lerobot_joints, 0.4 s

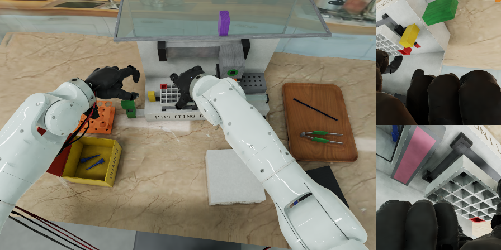R joints -48 -86 41 -60 -69 -3 33, 578 54 91, -6 24 -97, -98 -20 1, 65, tips -48 -94 189, -30 -186 208, -24 -119 108, -11 -113 98, 0 -120 88. L joints 72 -48 -65 -87 31 -5 -20, 545 198 151, 4 -65 -76, 99 13 -6, 39, tips -49 128 201, -38 170 197, -32 128 106, -16 126 95, -5 130 83. Camera 164 13 777, 41 3 -91, 9 -100 1
{"right_j1.pos": -47.5, "right_j2.pos": -86.2, "right_j3.pos": 41.3, "right_j4.pos": -59.8, "right_j5.pos": -68.8, "right_j6.pos": -2.9, "right_j7.pos": 33.0, "right_grip.pos": 69, "right_thumb_x.pos": -48.0, "right_thumb_y.pos": -93.6, "right_thumb_z.pos": 188.8, "right_index_x.pos": -30.1, "right_index_y.pos": -186.0, "right_index_z.pos": 207.9, "right_middle_x.pos": -24.1, "right_middle_y.pos": -118.9, "right_middle_z.pos": 108.3, "right_ring_x.pos": -11.0, "right_ring_y.pos": -113.1, "right_ring_z.pos": 98.4, "right_little_x.pos": 0.0, "right_little_y.pos": -120.2, "right_little_z.pos": 88.3, "left_j1.pos": 71.6, "left_j2.pos": -48.0, "left_j3.pos": -64.9, "left_j4.pos": -86.7, "left_j5.pos": 31.4, "left_j6.pos": -4.7, "left_j7.pos": -19.9, "left_grip.pos": 43, "left_thumb_x.pos": -49.4, "left_thumb_y.pos": 128.1, "left_thumb_z.pos": 201.2, "left_index_x.pos": -38.1, "left_index_y.pos": 170.2, "left_index_z.pos": 196.5, "left_middle_x.pos": -32.1, "left_middle_y.pos": 128.0, "left_middle_z.pos": 105.6, "left_ring_x.pos": -15.7, "left_ring_y.pos": 125.8, "left_ring_z.pos": 94.9, "left_little_x.pos": -5.2, "left_little_y.pos": 130.1, "left_little_z.pos": 83.0}

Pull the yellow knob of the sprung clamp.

{"right_j1.pos": -47.5, "right_j2.pos": -86.2, "right_j3.pos": 41.3, "right_j4.pos": -59.8, "right_j5.pos": -68.8, "right_j6.pos": -2.9, "right_j7.pos": 33.0, "right_grip.pos": 24, "right_thumb_x.pos": -48.1, "right_thumb_y.pos": -93.6, "right_thumb_z.pos": 188.8, "right_index_x.pos": -30.3, "right_index_y.pos": -186.3, "right_index_z.pos": 207.9, "right_middle_x.pos": -24.1, "right_middle_y.pos": -118.9, "right_middle_z.pos": 108.3, "right_ring_x.pos": -11.1, "right_ring_y.pos": -113.3, "right_ring_z.pos": 98.2, "right_little_x.pos": -0.1, "right_little_y.pos": -120.2, "right_little_z.pos": 88.3, "left_j1.pos": 70.2, "left_j2.pos": -51.3, "left_j3.pos": -62.5, "left_j4.pos": -82.7, "left_j5.pos": 35.1, "left_j6.pos": -5.9, "left_j7.pos": -16.2, "left_grip.pos": 45, "left_thumb_x.pos": -49.1, "left_thumb_y.pos": 127.9, "left_thumb_z.pos": 201.4, "left_index_x.pos": -37.8, "left_index_y.pos": 169.7, "left_index_z.pos": 196.4, "left_middle_x.pos": -32.1, "left_middle_y.pos": 128.0, "left_middle_z.pos": 105.6, "left_ring_x.pos": -15.7, "left_ring_y.pos": 125.8, "left_ring_z.pos": 94.9, "left_little_x.pos": -5.3, "left_little_y.pos": 130.1, "left_little_z.pos": 83.0}
